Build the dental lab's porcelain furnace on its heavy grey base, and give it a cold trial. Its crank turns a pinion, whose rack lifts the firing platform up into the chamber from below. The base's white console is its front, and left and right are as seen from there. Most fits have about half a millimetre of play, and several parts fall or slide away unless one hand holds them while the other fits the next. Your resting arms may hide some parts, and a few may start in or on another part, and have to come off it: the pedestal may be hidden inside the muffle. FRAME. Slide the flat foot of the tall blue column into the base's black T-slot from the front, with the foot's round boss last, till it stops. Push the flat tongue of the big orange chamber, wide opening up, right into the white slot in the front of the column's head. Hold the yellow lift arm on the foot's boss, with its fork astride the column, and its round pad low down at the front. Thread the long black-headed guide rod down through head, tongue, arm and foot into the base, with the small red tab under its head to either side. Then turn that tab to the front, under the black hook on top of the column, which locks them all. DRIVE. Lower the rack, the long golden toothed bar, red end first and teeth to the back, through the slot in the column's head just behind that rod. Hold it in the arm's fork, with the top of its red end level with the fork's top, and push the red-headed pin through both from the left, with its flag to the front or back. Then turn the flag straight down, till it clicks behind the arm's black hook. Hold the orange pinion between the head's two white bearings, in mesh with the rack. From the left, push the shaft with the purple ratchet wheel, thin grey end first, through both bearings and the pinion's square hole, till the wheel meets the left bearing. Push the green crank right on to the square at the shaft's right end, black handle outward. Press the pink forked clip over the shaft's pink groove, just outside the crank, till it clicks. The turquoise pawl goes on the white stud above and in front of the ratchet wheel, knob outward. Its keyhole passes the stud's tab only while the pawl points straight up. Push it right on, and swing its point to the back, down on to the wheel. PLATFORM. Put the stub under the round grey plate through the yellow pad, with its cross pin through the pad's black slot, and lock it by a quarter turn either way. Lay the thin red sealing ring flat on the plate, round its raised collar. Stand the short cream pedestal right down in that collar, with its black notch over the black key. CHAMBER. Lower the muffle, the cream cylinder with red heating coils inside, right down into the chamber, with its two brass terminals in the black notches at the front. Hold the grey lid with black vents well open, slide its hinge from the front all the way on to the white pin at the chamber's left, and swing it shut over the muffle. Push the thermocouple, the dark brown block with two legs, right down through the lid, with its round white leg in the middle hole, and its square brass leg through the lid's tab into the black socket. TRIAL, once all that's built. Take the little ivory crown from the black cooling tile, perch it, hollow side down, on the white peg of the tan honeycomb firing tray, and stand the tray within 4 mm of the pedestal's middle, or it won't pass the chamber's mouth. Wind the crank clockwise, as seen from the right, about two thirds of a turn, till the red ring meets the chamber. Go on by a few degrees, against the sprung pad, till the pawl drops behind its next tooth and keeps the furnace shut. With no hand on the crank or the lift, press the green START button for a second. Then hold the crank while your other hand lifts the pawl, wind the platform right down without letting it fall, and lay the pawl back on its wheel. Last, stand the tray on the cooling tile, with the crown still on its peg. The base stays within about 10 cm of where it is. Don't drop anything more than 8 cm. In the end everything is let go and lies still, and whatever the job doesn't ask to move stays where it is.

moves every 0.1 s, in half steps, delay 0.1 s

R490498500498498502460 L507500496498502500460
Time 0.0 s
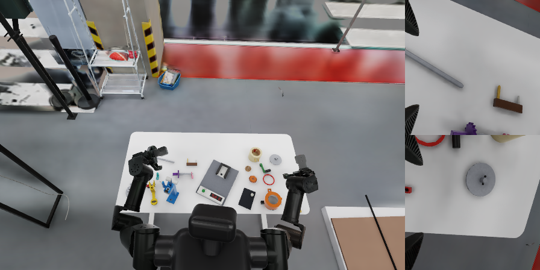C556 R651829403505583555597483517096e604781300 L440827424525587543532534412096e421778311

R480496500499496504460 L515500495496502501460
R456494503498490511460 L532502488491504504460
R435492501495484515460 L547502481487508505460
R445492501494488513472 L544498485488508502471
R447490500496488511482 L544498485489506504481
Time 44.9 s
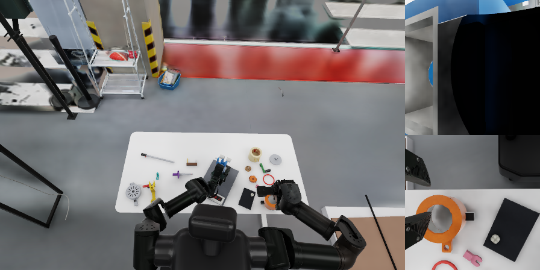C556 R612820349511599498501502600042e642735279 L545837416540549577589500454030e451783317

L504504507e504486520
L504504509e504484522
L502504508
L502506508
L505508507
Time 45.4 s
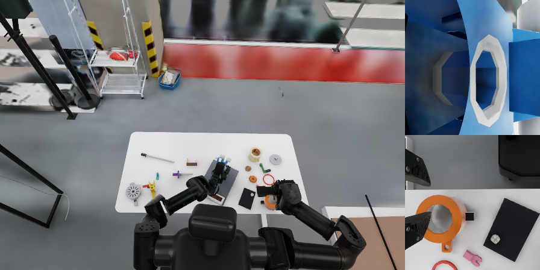C556 R612820349511599498501502600042e642735279 L547836419540549578589499454030e452781321

L500500500500500500500
L500500500
hold
L500506498
L498506498
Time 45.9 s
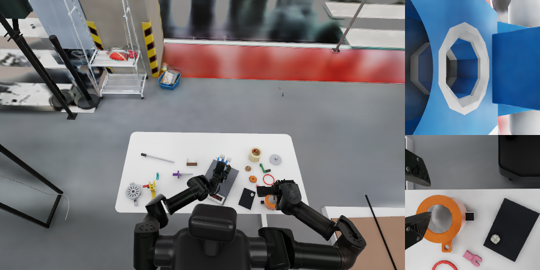C556 R612820349511599498501502600042e642735279 L548835419541548578589499454030e453781321

L498506498
L498506498
L498504498
L498504498
L494504489
L488504478
L480504463
L478502451498502500500
L488504468
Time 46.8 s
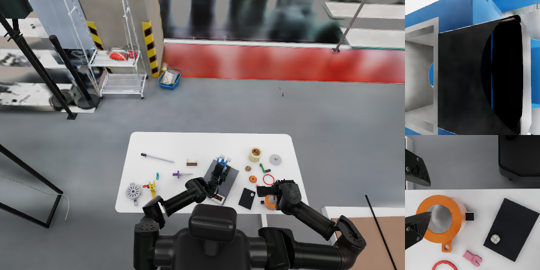C556 R612820349511599498501502600042e642735279 L544836415540549578589500455030e449782319

L489500474
L486498470
L483504467498500500500
L492502479
L495498485
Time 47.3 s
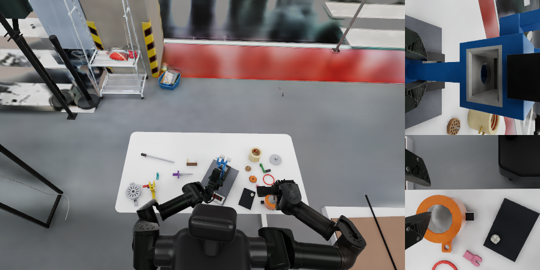C556 R612820349511599498501502600042e642735279 L541837407540550577589500454030e442783315

L495498483e484496501
L492502481e484496501
L493498487
L494496489500500500500
L495498487
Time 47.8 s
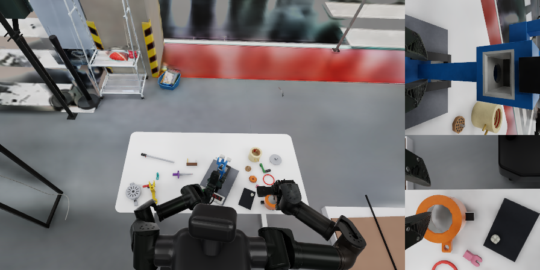C556 R612820349511599498501502600042e642735279 L539837404540550577589500454030e439783315

L495500485
L498500490
L499498496
hold
hold
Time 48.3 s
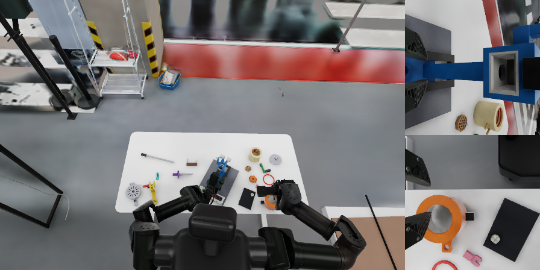C556 R612820349511599498501502600042e642735279 L538837402540551577589500454030e438783314

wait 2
L502500502500500500477
L503500504500500500477
L506500509500500500483
L509500513500500500495
L509498515
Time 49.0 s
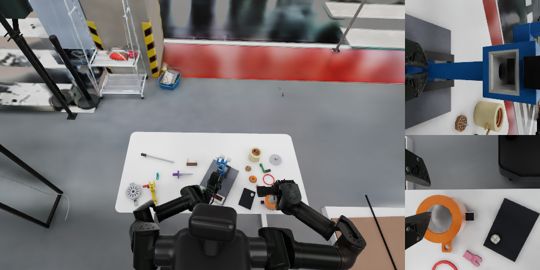C556 R612820349511599498501502600042e642735279 L538837402539551577589500454006e438783314

L507496515
L507496515
L507496515
L507496515
L507498517
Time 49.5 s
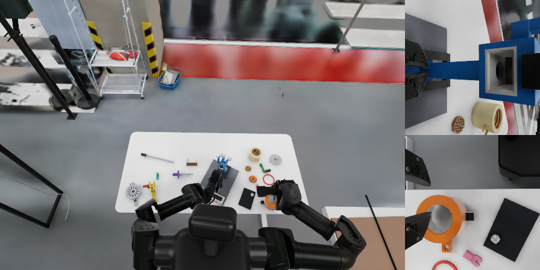C556 R612820349511599498501502600042e642735279 L540837405539551576589500454006e441783316

L509496516
L507496515
L507496515
L507496517
L509496516
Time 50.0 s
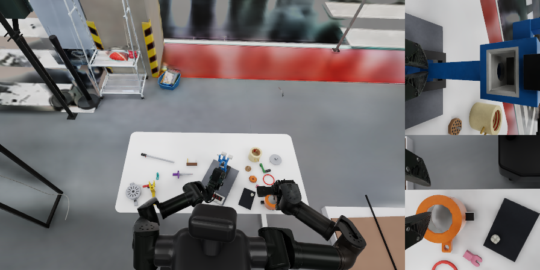C556 R612820349511599498501502600042e642735279 L542838408539551576589500454006e443782318

L509494516
L507496515e507490515
L507496517e507490517
L507496515
L509496515
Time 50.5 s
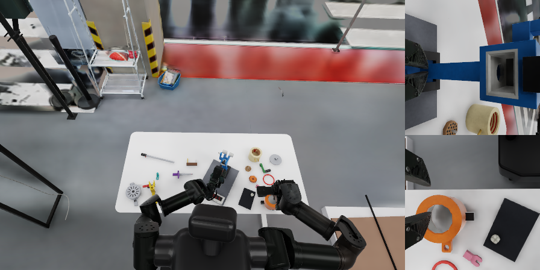C556 R612820349511599498501502600042e642735279 L543838412539551576589500455006e446781320

L509494515
L500500500500500500500
L500500500
L500496502
hold
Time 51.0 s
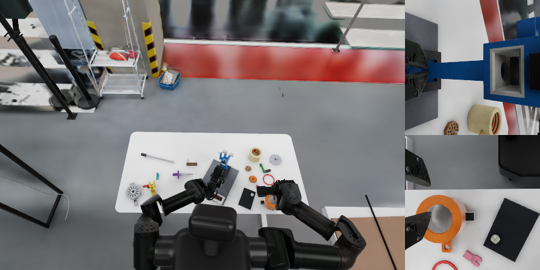C556 R612820349511599498501502600042e642735279 L543839412539552576589500454006e446781321

hold
R502518502
R504538501
R502530498
R502524500502498502500
R504528501
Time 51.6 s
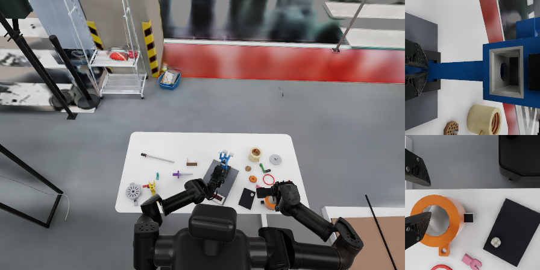C556 R613825349511599499500501600042e641739278 L543838412539552576589500454006e446780321

R505530495
R501526496
R500520500
R502516500
R502516500
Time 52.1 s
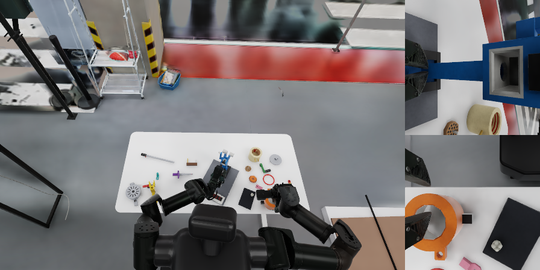C556 R614831349511599500500500600042e641741277 L543838412539552576589500454006e446780321

R502516500
R500518500
R500512502
R500506500
hold
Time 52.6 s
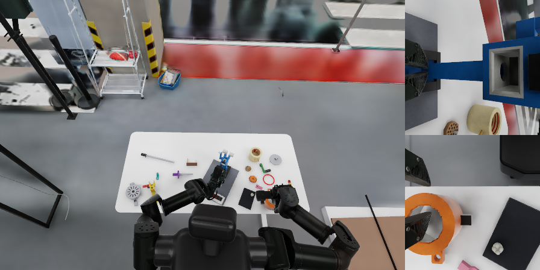C556 R614834349511599499500501600042e640743277 L543838412539552576589500454006e446780321

hold
hold
R500500500500498500460
R500500500500498500460
R500500500500500500468
R500500500500500500482
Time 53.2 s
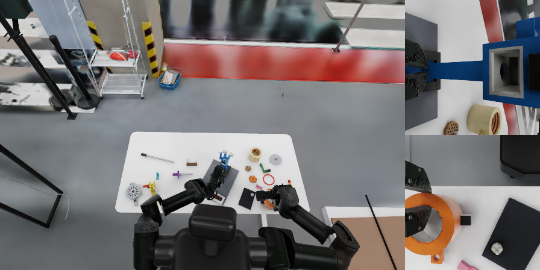C556 R614834349511599500499500600019e640743277 L543838412539552576589500454006e446780321

R500500500500500500482
R500500500500500500482
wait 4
R500490500 L496494491500500500521
R500478500 L491488484500500500522
R486454503501502506490 L475476458498500498517
R474436501500504510490 L461466436493502495507
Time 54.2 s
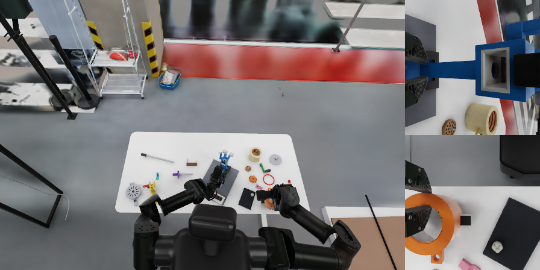C556 R613831349510600499500501600019e641741277 L542835410539551576589499454023e444780320

R454446505500506520490 L463470448483504487500
R438468504500510529490 L466478472475506478500
R456486503500508520490 L476488491485502485500
R452488505498508523490 L475488495485502487500
R438482506498512529490 L482486481477508476500
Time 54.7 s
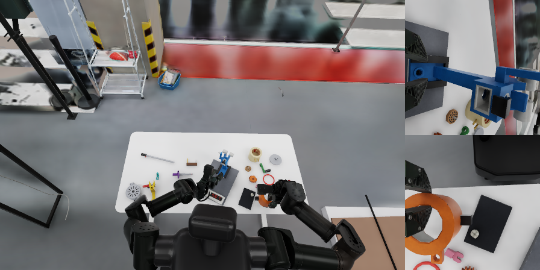C556 R602822349491600498507502600019e641740276 L536829401549556567586481452027e429778317

R429474512501514535490 L464476491477506474500
R429472514501514536490 L461476487477506474500
R433470513499514535490 L461474479476506472500
R435468511499514535490 L455476476476506472500
R436464515499514537490e471558489 L453478470477506474500
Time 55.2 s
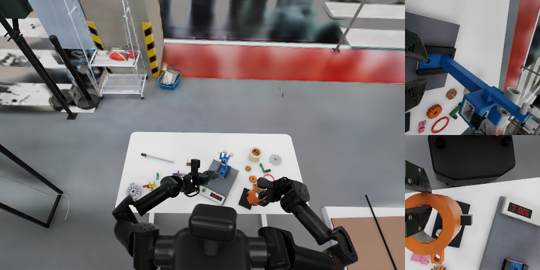C556 R585816351462593499517508598019e637751273 L529821397568553550573450454027e418774313

R438468514499514537490 L453480468477506474500
R436474517499514537490 L459482469478504472500
R436478517499512537490 L462484473478502472500e471492469
R434486519499512537490 L467490476478502470500
R431492522501514535490 L472490483478502470500
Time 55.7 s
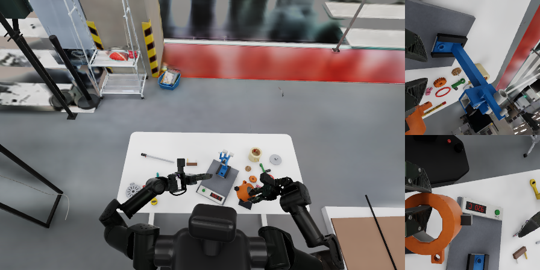C556 R569810354435576503525517595019e629765271 L520814390584540537553424463027e408769308

R427494523501514535490 L473494485476502472500
R424496519499512537490 L473492485478502472500
R452498514498506523490 L480500492487500484500
R452498514498506523490 L475500487487502484500
R437494521500510529490 L469484478481504475500
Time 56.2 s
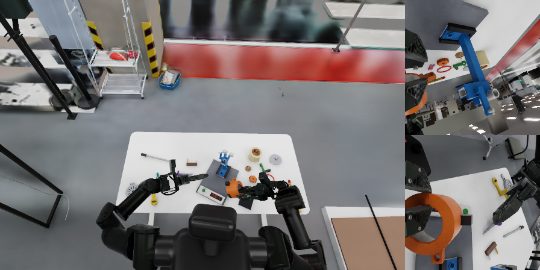C556 R555810358419558510529524593019e619776270 L515811387592526530534409475027e406769305

R447498512500508522490 L469498488485502487500
R447494512500508522490 L466490484487502484500
R436492519500510529490 L458472476483504475500
R447494512499506525490 L462486485487502484500
R449494510498506523490 L460482485487502486500
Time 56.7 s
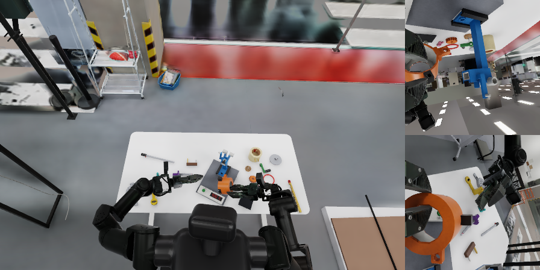C556 R541809363409538518531532590019e606785268 L507804382597509524512401488027e403766304

R444490517499508525490 L453464479484504479500
R445490513499506525490 L453474487486502482500
R447488512499508525490e446522496 L476492494493500493500
R447488512497508525490 L495502497
R449488510496506523490 L499504496
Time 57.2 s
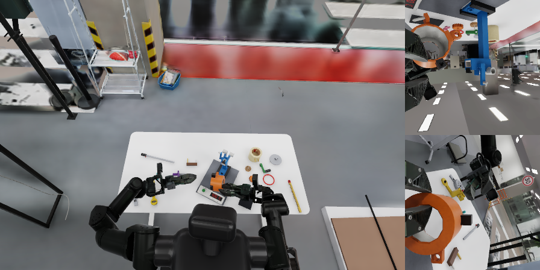C556 R529807367405519524530539587019e595790267 L499797379598498521499400497027e400764303

R469492506499504515490 L499504496
R474492503500502512490 L497506496
R474492503500502512490e502500498 L497506496
R474494503498502513490e508498498 L500504498
R482498500500502508490
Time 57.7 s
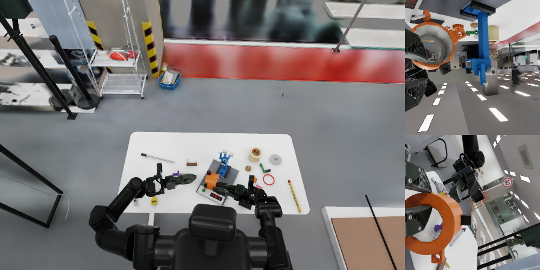C556 R521805369404507528528544585019e589792267 L499798379598498521499400497027e400764303

R484496501500502508490
R482494502500502508490
R480494502500502508490e511498502
R480494502500500508490e517496503
R489500496
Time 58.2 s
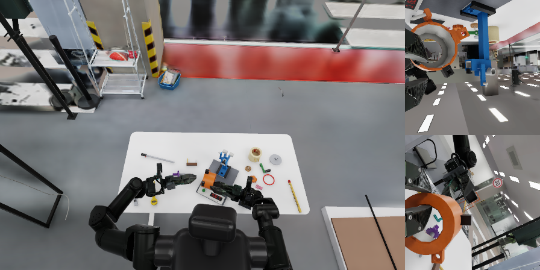C556 R518805370405501530527547584019e588792266 L499798379598498521499400497027e400764303

R496496499
R498494500
R496494501
R496494501
R496494501
R498494500
R498496500
